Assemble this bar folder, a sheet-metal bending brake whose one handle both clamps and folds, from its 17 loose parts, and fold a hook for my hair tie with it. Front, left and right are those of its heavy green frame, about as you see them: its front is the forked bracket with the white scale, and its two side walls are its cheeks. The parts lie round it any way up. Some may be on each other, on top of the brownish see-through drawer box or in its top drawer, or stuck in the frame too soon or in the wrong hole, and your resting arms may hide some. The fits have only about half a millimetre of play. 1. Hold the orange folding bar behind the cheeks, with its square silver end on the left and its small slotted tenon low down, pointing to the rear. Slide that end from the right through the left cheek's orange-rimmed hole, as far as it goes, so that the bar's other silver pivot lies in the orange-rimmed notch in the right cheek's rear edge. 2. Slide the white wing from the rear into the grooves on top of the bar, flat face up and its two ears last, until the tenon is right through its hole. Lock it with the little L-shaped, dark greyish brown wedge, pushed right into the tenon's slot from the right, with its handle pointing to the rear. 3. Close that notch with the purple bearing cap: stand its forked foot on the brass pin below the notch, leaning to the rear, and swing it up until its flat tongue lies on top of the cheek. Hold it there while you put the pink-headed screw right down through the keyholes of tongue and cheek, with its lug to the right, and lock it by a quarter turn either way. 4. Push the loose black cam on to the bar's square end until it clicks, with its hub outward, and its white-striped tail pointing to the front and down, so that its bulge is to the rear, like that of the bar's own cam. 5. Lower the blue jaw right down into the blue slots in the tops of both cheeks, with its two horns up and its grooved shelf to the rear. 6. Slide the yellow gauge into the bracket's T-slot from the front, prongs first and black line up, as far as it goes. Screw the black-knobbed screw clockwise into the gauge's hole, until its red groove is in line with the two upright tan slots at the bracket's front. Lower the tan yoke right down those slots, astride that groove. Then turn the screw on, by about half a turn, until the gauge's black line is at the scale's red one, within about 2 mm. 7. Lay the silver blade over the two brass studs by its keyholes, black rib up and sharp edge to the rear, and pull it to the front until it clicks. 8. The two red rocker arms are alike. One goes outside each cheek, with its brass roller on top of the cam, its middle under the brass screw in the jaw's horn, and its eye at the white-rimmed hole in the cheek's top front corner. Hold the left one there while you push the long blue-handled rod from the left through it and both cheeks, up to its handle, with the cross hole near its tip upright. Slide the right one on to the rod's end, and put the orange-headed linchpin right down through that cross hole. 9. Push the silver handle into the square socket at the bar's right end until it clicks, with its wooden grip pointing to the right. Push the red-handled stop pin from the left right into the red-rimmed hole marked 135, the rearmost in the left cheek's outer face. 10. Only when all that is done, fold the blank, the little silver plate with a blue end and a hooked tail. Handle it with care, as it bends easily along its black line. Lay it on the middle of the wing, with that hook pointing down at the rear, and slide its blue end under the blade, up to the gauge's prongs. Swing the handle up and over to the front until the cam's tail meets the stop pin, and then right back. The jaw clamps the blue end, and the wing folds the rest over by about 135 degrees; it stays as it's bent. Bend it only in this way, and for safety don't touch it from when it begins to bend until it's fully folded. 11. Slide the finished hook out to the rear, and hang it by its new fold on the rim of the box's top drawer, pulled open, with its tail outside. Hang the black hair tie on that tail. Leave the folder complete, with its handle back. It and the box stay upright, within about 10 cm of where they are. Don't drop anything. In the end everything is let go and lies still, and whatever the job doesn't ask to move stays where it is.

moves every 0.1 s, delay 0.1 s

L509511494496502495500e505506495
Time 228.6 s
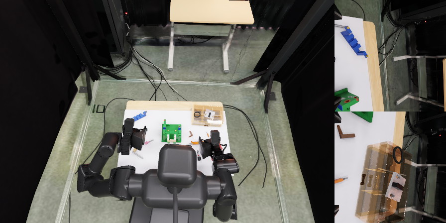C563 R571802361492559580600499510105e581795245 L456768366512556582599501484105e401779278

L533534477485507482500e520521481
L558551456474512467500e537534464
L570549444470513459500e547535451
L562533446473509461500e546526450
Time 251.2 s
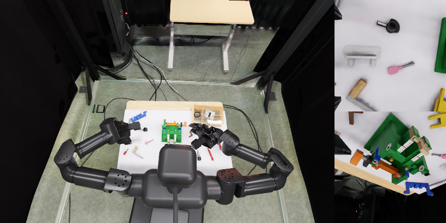C563 R543790369445563555463423551029e639737287 L440816360526596504511501401101e382731295

L501500499500501500460
L501500499500501500460
L501500500500500500460
L501500500500500500470
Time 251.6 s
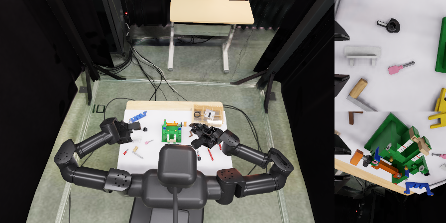C563 R543790369445563555463423551029e639737287 L440816360526597503511501401037e382731295

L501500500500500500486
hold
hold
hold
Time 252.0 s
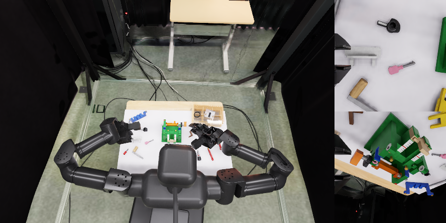C563 R543790369445563555463423551029e639737287 L440816360526597503511501401024e382731295

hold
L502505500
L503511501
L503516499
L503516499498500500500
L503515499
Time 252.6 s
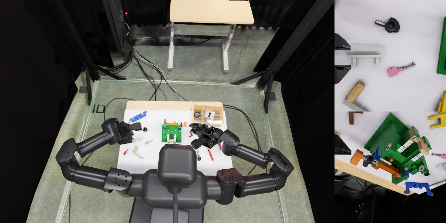C563 R543790369445563555463423551029e639737287 L442820361526597504511501401024e383732297

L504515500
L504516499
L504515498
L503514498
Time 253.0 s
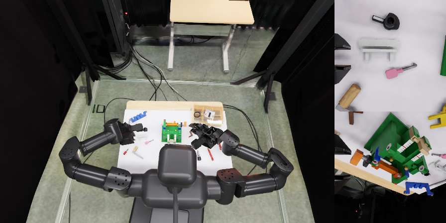C563 R543790369445563555463423551029e639737287 L443825361526597503511500401024e384734300

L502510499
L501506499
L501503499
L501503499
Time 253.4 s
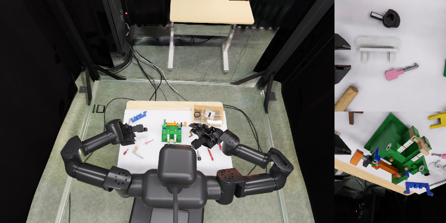C563 R543790369445563555463423551029e639737287 L444828361526597503511500401024e385735301

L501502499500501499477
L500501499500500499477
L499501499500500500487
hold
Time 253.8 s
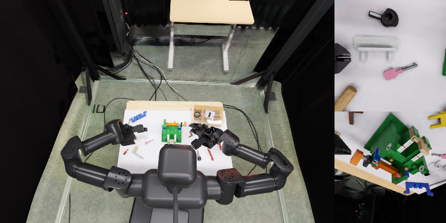C563 R543790369445563555463423551029e639737287 L444829361527596503510500401000e385735301

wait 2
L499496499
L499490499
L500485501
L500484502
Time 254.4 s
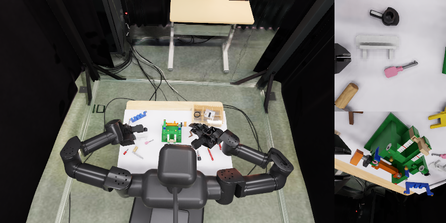C563 R543790369445563555463423551029e639737287 L444826360526596502510499401000e384734300

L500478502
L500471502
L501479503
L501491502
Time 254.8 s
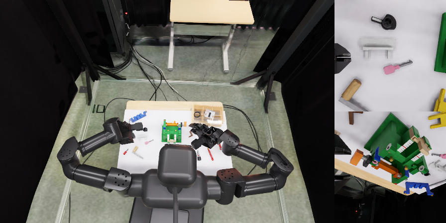C563 R543790369445563555463423551029e639737287 L444819360526597502510500401000e384732299

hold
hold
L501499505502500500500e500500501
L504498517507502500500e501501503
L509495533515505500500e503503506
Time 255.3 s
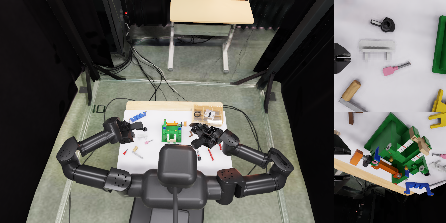C563 R543790369445563555463423551029e639737287 L444817362526596505510502401000e384732299

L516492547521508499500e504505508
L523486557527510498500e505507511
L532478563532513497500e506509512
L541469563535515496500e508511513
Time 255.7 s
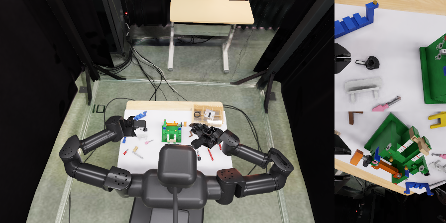C563 R543790369445563555463423551029e639737287 L452812383530589534498536407000e385734302

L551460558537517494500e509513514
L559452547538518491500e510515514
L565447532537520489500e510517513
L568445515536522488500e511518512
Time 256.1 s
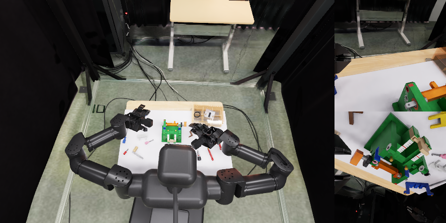C563 R543790369445563555463423551029e639737287 L478791406555550567485585449000e390741308

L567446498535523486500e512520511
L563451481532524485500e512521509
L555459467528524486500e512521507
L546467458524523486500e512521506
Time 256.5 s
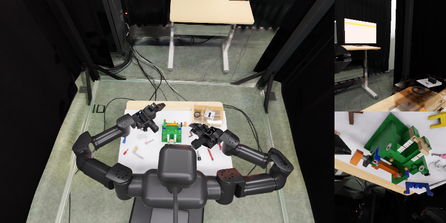C563 R543790369445563555463423551029e639737287 L501771401580509559493600494000e394747312

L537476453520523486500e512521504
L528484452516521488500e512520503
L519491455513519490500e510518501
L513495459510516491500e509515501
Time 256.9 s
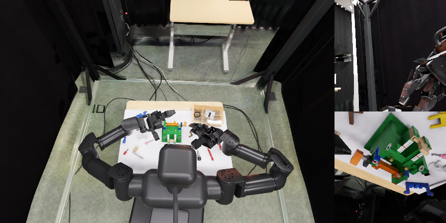C563 R543790369445563555463423551029e639737287 L516761382594479528515597521000e398755313

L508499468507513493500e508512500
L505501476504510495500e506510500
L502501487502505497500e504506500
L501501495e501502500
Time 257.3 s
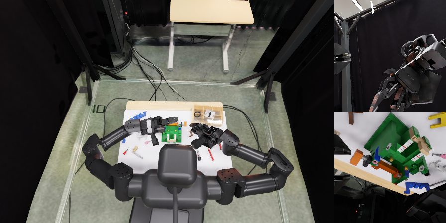C563 R543790369445563555463423551029e639737287 L519761369594468509529592526000e401760313

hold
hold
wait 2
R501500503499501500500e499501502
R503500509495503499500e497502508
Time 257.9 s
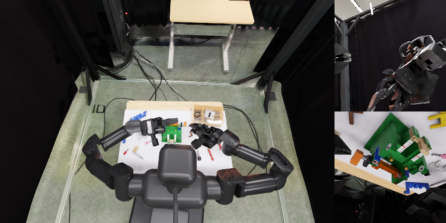C563 R543790369445564554463423552029e639737288 L519761369594468509529592526000e401760313

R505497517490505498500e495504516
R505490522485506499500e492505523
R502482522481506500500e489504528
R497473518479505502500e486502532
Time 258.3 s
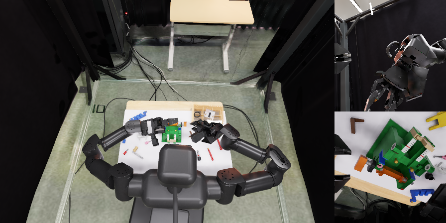C563 R545790373450575543465437569029e637738293 L519761368594468509529592526000e401760313

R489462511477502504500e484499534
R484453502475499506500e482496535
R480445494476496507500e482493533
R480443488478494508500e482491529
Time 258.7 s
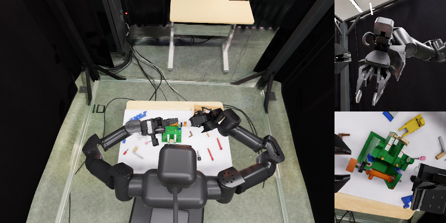C563 R541777372446583512468466588029e631738306 L519761368594468509529592526000e401760313

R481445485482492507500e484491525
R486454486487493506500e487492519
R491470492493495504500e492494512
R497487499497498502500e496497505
